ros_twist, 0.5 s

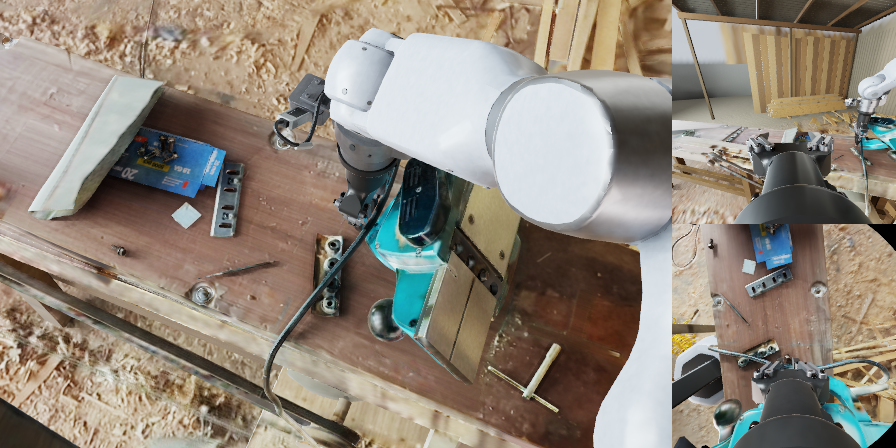R 573 -104 27, 1 1 -100, 83 -56 1, 19. L 420 330 258, 93 -26 -25, -26 -96 0, 90. Camera 121 -26 941, 44 -4 -90, -10 -100 0

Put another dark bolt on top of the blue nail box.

right_twist: {linear: {x: -0.005, y: 0.001, z: -0.028}, angular: {x: 0.00, y: 0.02, z: 0.00}}
right_gripper: {position: 0.000}
left_twist: {linear: {x: 0.000, y: 0.000, z: 0.000}, angular: {x: 0.00, y: 0.00, z: 0.00}}
left_gripper: {position: 0.090}
